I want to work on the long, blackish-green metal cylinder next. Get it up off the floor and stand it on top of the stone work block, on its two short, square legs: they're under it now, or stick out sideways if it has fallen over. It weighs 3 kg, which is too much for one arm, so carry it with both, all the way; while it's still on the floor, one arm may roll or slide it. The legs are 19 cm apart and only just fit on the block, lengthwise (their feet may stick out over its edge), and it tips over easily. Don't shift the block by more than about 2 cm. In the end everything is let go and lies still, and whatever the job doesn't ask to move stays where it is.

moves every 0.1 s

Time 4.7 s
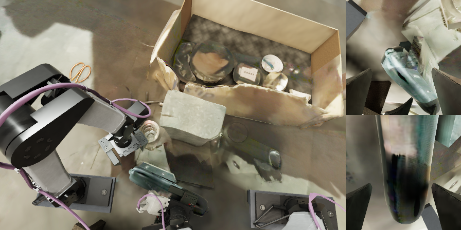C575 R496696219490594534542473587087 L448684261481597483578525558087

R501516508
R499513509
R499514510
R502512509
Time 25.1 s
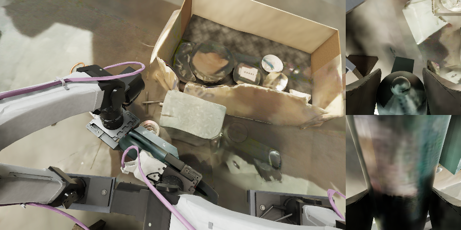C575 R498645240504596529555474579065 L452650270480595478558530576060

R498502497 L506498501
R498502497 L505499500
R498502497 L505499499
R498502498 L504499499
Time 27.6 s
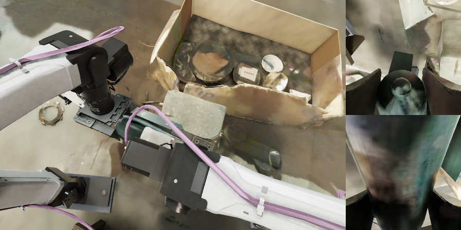C575 R505630256501597524541477588065 L455631276489596475538527589060

R506473526504485502490 L505487511501493501490
R504478522504487502490 L504493511500496501490
R503482519504489503490 L504498510499498501490
R502483518504489503490 L504500511499498501490
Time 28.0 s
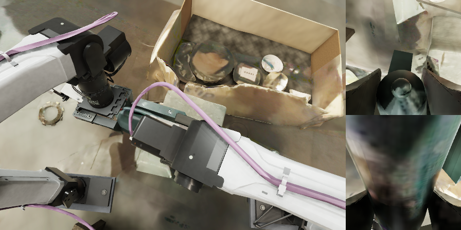C575 R509627264500597526535476591065 L457627280493597477531524592061

R502483516504490503490 L503502510
R500484513504490503490 L502503508499500502490
R499485510504491503490 L501504507498501503490
R498486509503492503490 L500504507498501503490
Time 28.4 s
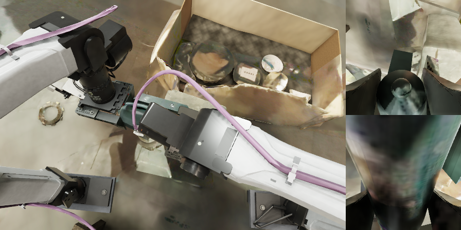C575 R511626268500597526532475591065 L459626282494597478528523593061

R497487509504492503490 L500505508499502503490
R497487510504492503490 L500505508499502503490
R497487509504492503490 L500505508499502503490
R496487507504492503490 L499505506499502503490
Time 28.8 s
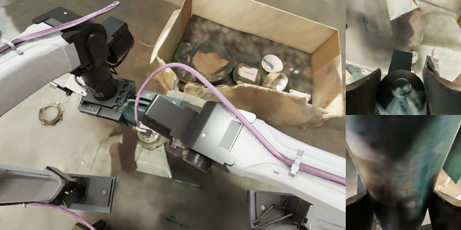C575 R512626270500596526531475592065 L460626284495597478527523594060

R495487504504492504490 L498505503499502503490
R494487502504493504490 L497505502499503503490
R494487501504493504490 L497505502499503503490
R493487501504493504490 L497505502499503503490
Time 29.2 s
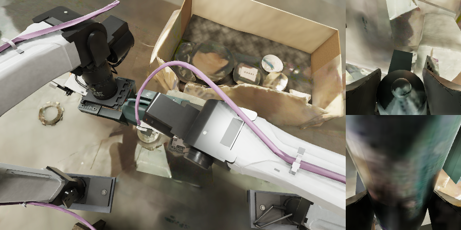C575 R512626271500596526530475592065 L460626285495597478527523594060

R493487501504493504490 L497505502499503503490
R494488501503493503490 L497506501499503503490
R494489501503494503490 L496506500499503503490
R495491500503495502490 L496505500500502502490
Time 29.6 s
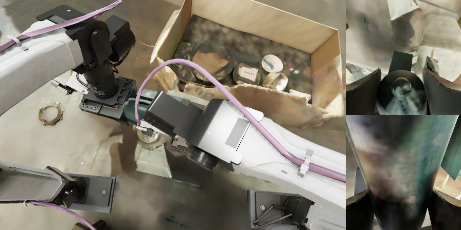C575 R512625271498596527530475592065 L460627285494597476527524593061

R495493500502496502490 L496503501
R495493500502496502490 L496503500
R495494500502496502490 L496503500
R495494500502496502490 L496502499
R496496500502497501490 L496502499
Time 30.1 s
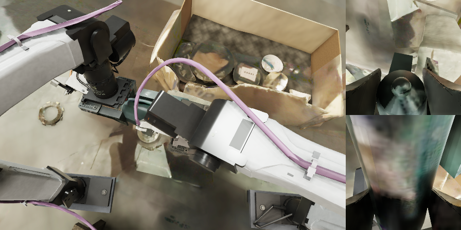C575 R512624271496596528528474592065 L459627285493597477528524593061

R497498499 L497502499
R498499499 L498502498
R498500499 L499502498
L499501498
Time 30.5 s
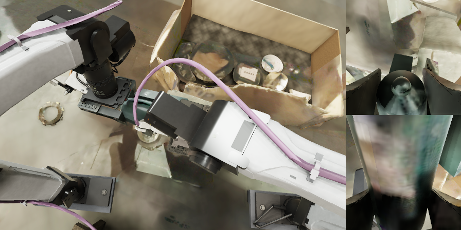C575 R511623271495596529528473592065 L459627285492597477529524593061

L499501498
L500501498
L500501498
hold
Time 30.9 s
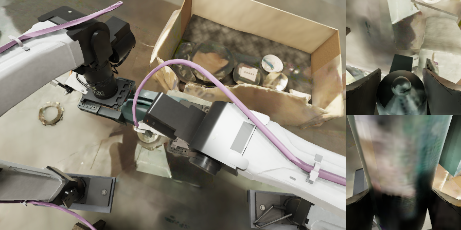C575 R511623271495596529528473592065 L459627285491597477529525593061

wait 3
L502499500
R504500507 L504499506
R506500513501499499490 L507498513
R512499525502499499490 L513498525502499499490
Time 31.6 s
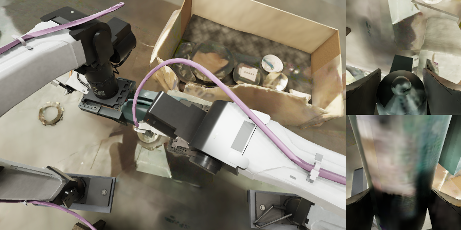C575 R511623272495596529526473593066 L459628286491597476529526592061

R517499535504500499490 L519496538505500499490
R519500540505501499490 L521494544506500498490
R517500538504501500490 L520493542506500499490
R512502526 L514494530505499499490
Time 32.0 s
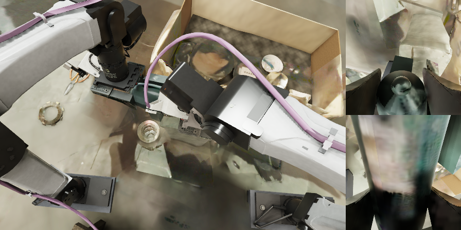C575 R517622284496594534525468591066 L465628298492598480529521593061

R509503520501501501490 L511495525504499499490
R507504518501501501490 L509495522504499500490
R507504518 L510495524504500500490
R506505517 L509495522504500500490
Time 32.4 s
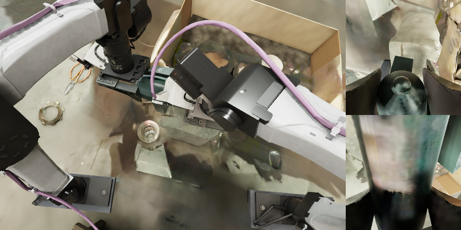C575 R520622289496593536525466591066 L468628303493598482529519594061

R504505514500502501490 L507495519504500500490
R503506512 L505495517503499500490
R502506511 L505495516503499501490
R502506512500502501490 L505495516503499501490
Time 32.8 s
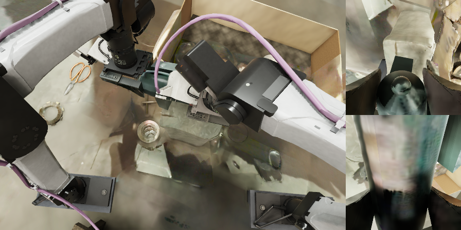C575 R522621292496593537525465590066 L470628306493598482530519594061

R502506512 L504495517504499501490
R502507511 L504495515504499501490
R500507509 L502495513504499501490
R499507507 L501495511504499501490
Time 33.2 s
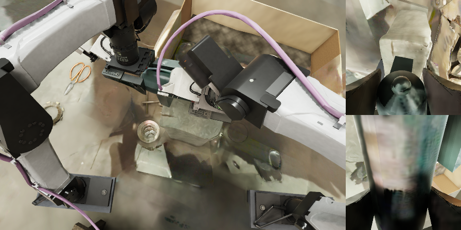C575 R523621294496592538525464590066 L471628308494598483530518594061

R498508505 L500495510503499501490
R498508505 L500495510503499501490
R498508505 L501495510504499501490
R498507505 L500495509504499501490
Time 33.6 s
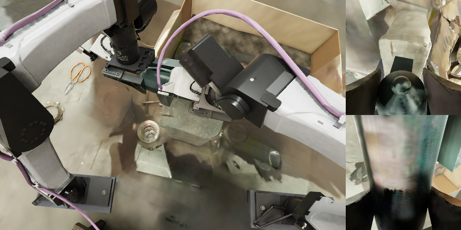C575 R523621294496592539525464590066 L471628308493598483530518594061

R498507503 L500495508503499500490
R499506501 L501495506
R500505500 L502495504
R500503499 L503495503
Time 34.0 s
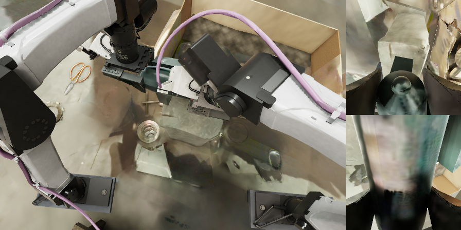C575 R522622296496592539525464590066 L470628309491598484529518594061

R500503498 L502495502
R500502498 L503495501
R500502498 L503496501
R500502498 L503496501
R500502498 L503496501
R500501498 L503496501
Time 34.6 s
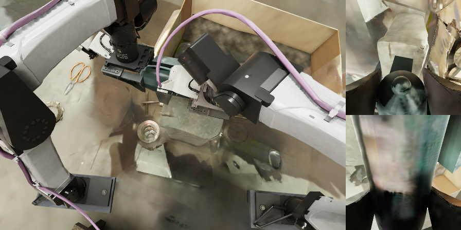C575 R522623296496592538526464590066 L470627310491598484529518594061

R500501498 L502497500
R499501498 L502497500
R499501498 L501498500
L501498500
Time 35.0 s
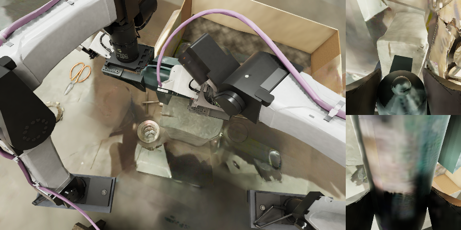C575 R523623295496593538527464590066 L470627310492598484529518594061

L501498500
L501498500
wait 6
R498507499 L499504500501500500490
R498513498501500500490 L499511499502500500490
R497520497502500500490 L497516498502500501490
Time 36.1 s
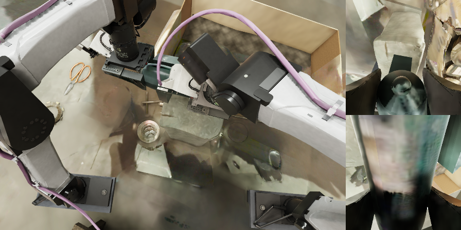C575 R522623297497592540528462588066 L471628312494599488529514595061

R498526493 L494522493500500502490
R499524488 L495520488498500503490
R500518487 L496515487497500503490
R500513489 L497509489497500503490
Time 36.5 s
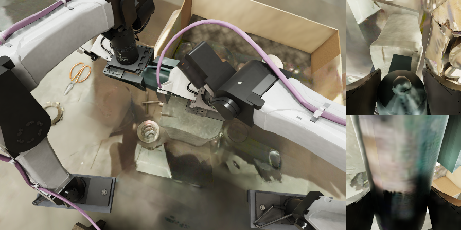C575 R522627297496591540528462588066 L470631312494599489529513595061

R501510491 L497507490498500503490
R501510491 L497507491498500503490
R502509491 L498507490498500503490
R503506492 L499505491498500502490
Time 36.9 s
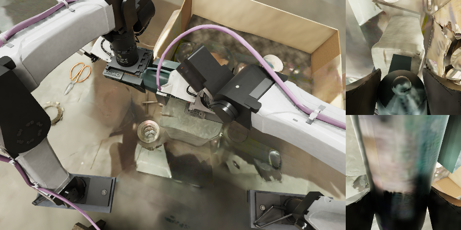C575 R521629295495592539530464588066 L469633311493599488529514595061

R503503496 L500503494
R503500499 L500500497
R503498501501498498490
R503498501
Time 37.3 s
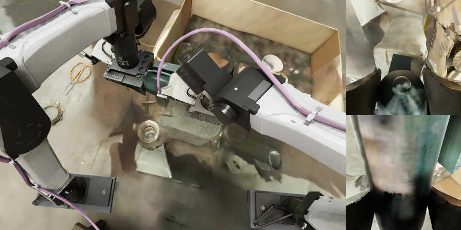C575 R521630294495592539530464589066 L469633309492599487529515595061

R503498501
R502498501
R502498501
R502498501
R502498500
R502498500
R502498500
R502504500 L500506500
R502509500 L500512500
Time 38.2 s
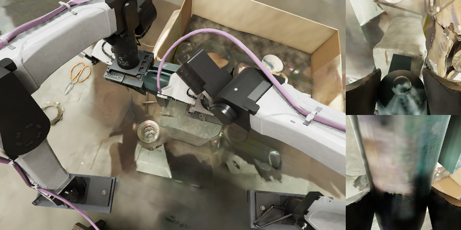C575 R521631295496592539529463588066 L470634310492599488529514595061

R503514499 L501516499
R503515498 L500518498
R502511499 L500513499
R502510498 L500510499
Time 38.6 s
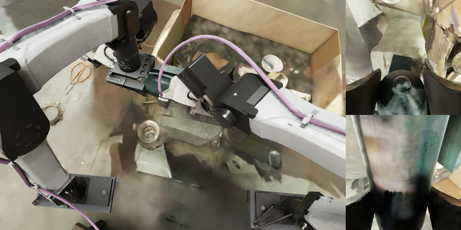C575 R522633295495591541528462588066 L470636309492599489529513595061

R502509498 L500509499
R502509498 L500509499
R502509498 L500508499
R502509498 L500508499
R502509498 L500508499
R503509498 L500508499
R503509498 L500508499
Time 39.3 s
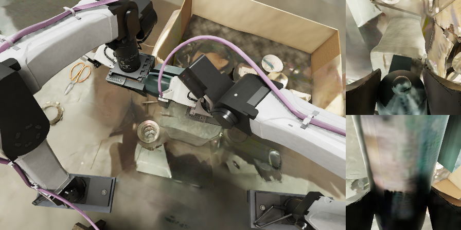C575 R521633295495591541527462588066 L470637309492599489529513595061

R502509498 L500508499
R502509498 L500508498
R502508498 L500508499
R503508498 L500508499
R503508498 L500508499
R502508498 L500508499
R502508498 L500507498
R503508498 L500507498
R502507498 L500507498
R502507498 L500507498
R502507498 L500507498
R502507498 L500507498
R502507498 L500507498
R502507498 L500507498
R502507498 L500507498
R503508495 L500505499
R503510492496500499490 L500504500499500501490
R504511488495500499490 L499503500
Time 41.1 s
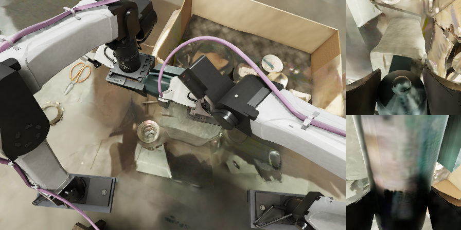C575 R521633295494591542527461588066 L470637310492599489529513595061

R504512485493499499490 L499502501500500501490
R504512486493500499490 L499502501
R504512486493500499490 L499502501
R504512486493500499490 L499502501
R504511486493500499490 L499502501
R504511486493500499490 L499502501
R504511486493500499490 L499502501
R505511487494500499490 L499502501
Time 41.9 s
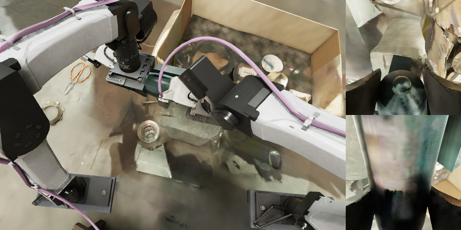C575 R521633295494591542527461588066 L470637310492599489529513595061

R504511487494500499490 L499502501
R505511487494500498490 L499502501
R505511487493500498490
R504511487493500498490
R504511487494500498490
R503510489494500499490
R504510488494500499490
R504510488494500499490
R504510488494500499490
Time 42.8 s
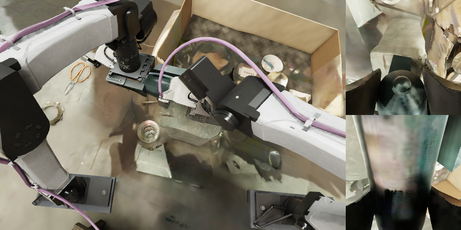C575 R521633295494590542527461588066 L470637310492599489529513595061

R504510487494500498522
R504511487494500498522
R504510488494500499519
R501503497497501501500
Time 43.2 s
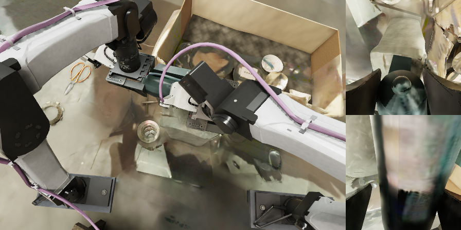C575 R522635292495592539526463589087 L470637310492599489529513595061

R500502498497501501500
R500502498497501501500
R499502498
R498500500499501502500
R496497502501501502500
R496492502
R497486501502500502500
R498477497503501502500
R499469494503501502500
R499457489504500502500
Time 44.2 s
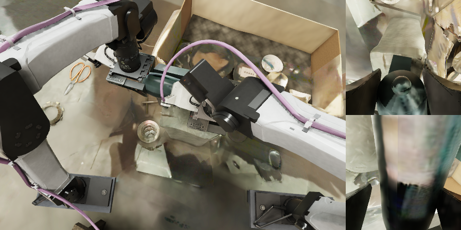C575 R524633290497593536526466590088 L470637310493599489530513595061

R498446485506500504500
R494439484507499506500
R490437485508499508500 L498501500
R488444490508499508500 L498501500
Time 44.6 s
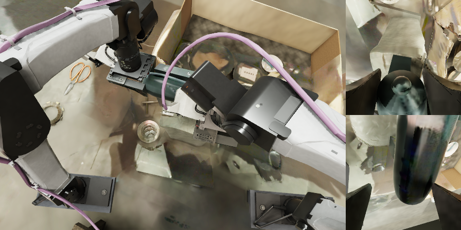C575 R526621280499595531524470592088 L470637310493599489531512594061

R490451501510501507500 L498501500
R493462509511501506500 L498500499
R495469513512501505500 L498500499
R496473514512500504500 L498500499
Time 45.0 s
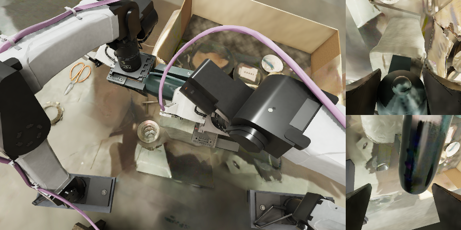C575 R525617278497595531526471592088 L470637310493599489530512594061

R496473514512500504500 L498501499
R496473514512500504500 L498500499
R496473514512500504500 L498501499
R498477513510500503500
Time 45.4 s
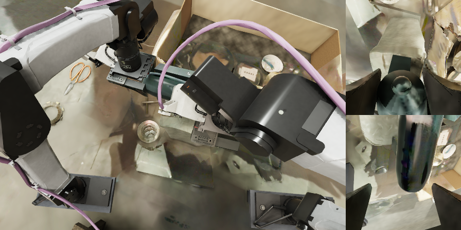C575 R523613279493594535527468591088 L470637310493599489530512594061

R500486511508500501500
R502494507505500499500
R502499504502500498500
R501500502
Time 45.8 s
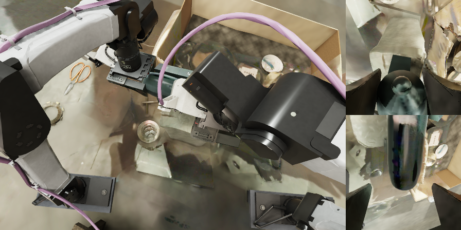C575 R524610281493591540528463589088 L470637310493599489530512594061

hold
hold
hold
hold
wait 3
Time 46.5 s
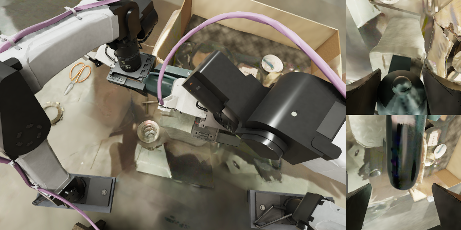C575 R524610282493591540527463589088 L470637310493599489530512595061

L499500499500499500514
hold
hold
L498500495499508500489
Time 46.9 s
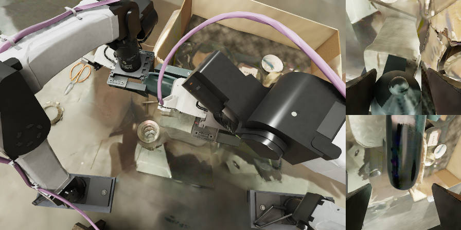C575 R524610282493591540527463589088 L470637311492599489519512597072

L499500495499511499488
L499500497500511499492
L499500498500511499500
L499499497500510499500
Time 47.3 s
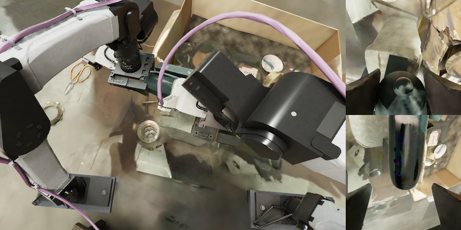C575 R524610282493591540527463589088 L470637310493599489521512597062

L498499497499509500500
L498499497499508500500
L498499498499506500500
L499499499500504500500
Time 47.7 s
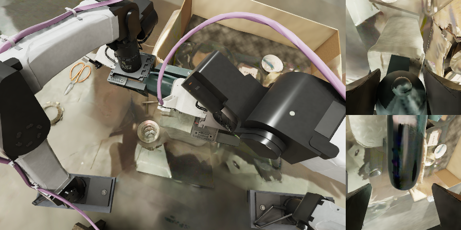C575 R524610282493591540527463589088 L470637310493599489528512595062

hold
hold
L499499501500500500513
L499499502500500500513
